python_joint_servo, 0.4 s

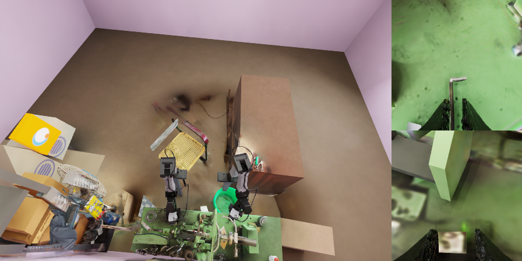R joints 7 96 23 34 -7 -5, 360 -173 14, 75 19 -63, 25 -97 1, 33. L joints 16 84 22 11 33 32, 304 217 24, 64 -40 -66, -49 -87 5, 13. Camera 468 -17 1470, -52 -4 -85, -7 100 0
right.servo_j([0.117, 1.682, 0.404, 0.596, -0.115, -0.082])
right.gripper.move(0.033)
left.servo_j([0.280, 1.471, 0.375, 0.184, 0.580, 0.561])
left.gripper.move(0.013)

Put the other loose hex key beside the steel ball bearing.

right.servo_j([0.125, 1.692, 0.427, 0.551, -0.115, -0.080])
right.gripper.move(0.034)
left.servo_j([0.203, 1.637, 0.325, 0.624, 0.770, 0.466])
left.gripper.move(0.012)
